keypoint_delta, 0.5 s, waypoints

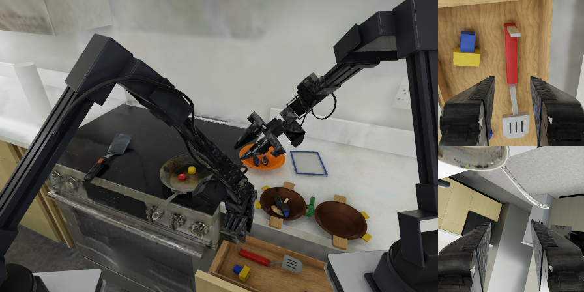R 61 417 613, -74 67 -11, 36 25 -90, 36. L 71 577 455, 13 99 9, 43 -14 89, 31. Camera 596, 0 54 84, 100 0 0

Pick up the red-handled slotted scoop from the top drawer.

R483510536459412499431381497 L501500499499500496502499504
